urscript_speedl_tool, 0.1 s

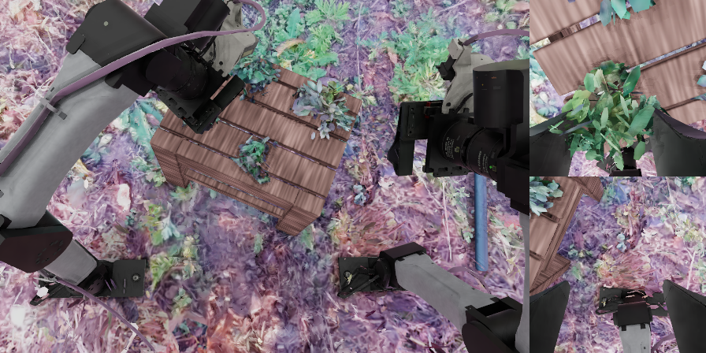R 272 547 199, -10 83 54, 99 5 11, 87. L -77 587 277, 26 93 26, 71 0 -71, 62. Camera 850, 6 96 27, 100 -6 0

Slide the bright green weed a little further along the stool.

speedl(in_tool([0.000, 0.000, 0.000, 0.00, 0.00, 0.00]), a=5) # right
rq_move(0) # right
speedl(in_tool([-0.002, -0.004, -0.007, 0.01, 0.04, 0.00]), a=5) # left
rq_move(194) # left
